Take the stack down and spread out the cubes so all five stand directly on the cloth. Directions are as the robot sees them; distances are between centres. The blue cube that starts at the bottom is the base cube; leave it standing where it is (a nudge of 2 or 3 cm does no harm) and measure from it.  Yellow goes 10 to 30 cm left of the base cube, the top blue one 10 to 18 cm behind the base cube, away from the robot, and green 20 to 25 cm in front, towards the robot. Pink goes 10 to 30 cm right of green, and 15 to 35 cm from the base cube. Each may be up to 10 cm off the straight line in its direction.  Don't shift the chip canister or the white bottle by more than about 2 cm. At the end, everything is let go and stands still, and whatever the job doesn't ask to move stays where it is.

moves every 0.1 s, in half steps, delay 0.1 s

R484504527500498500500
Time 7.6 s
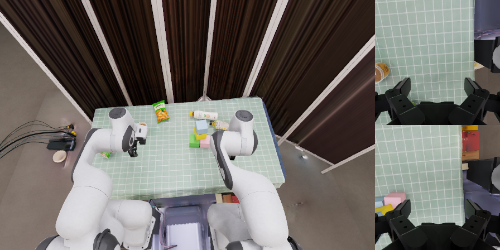C559 R553739351499600498496498400085e548652237 L428739356501600499497499400085e425653239

R470508554500494500500
R447514594500492500500
R437518612500490500500
R431518621502488500500
R431518619500490500500
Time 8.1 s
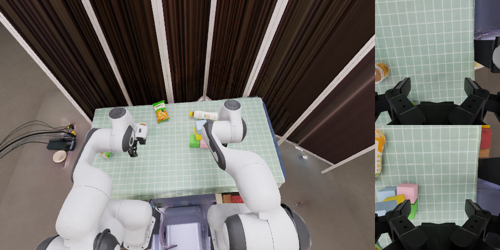C559 R542742370500600499503499400085e549647256 L428739356501600499497499400085e425653239

R435518619500490500500
R435520619500490500500
R442524608500490498500
R449524594500492498500
R467522564500494498500
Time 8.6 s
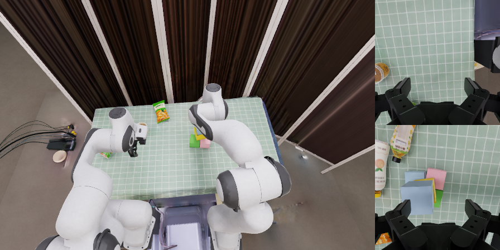C559 R525748399500600499513499401085e547647286 L428739356501600499497499400085e425653239

R479520543
R493512516
R496502506
hold
hold
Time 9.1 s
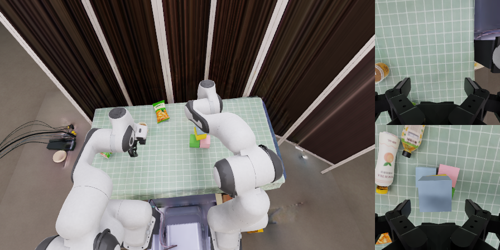C559 R521751407500600499515499401085e546650296 L428739356501600499497499400085e425653239

hold
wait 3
R498530504502498500500
R493560510
R493584512
R497584510
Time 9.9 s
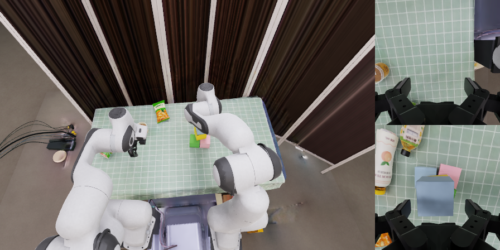C559 R520759407500600500516500401085e545650299 L428739356501600499497499400085e425653239

R500556506
R502540502
R502516502
R502506502
hold
